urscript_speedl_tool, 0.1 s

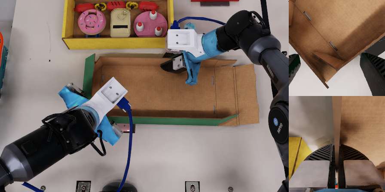R 57 667 283, -62 78 2, -3 0 -100, 2. L -129 631 140, -4 94 34, 70 27 -67, 95. Camera 834, -1 96 27, 100 1 0

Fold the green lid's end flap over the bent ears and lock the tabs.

speedl(in_tool([0.002, 0.002, 0.003, 0.00, 0.00, 0.00]), a=5) # right
rq_move(255) # right
speedl(in_tool([0.046, 0.058, 0.005, -0.15, -0.01, -0.03]), a=5) # left
rq_move(0) # left
